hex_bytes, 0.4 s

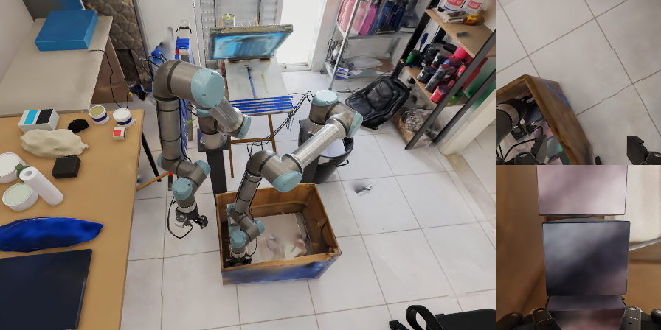R -52 1620 519, -1 99 -14, 99 3 12, 63. L -252 1225 591, 0 100 -1, -93 0 37, 87. Camera 1119, 0 79 61, 100 0 0

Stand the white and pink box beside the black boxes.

7FE7FE806800800800004800800800800800800000
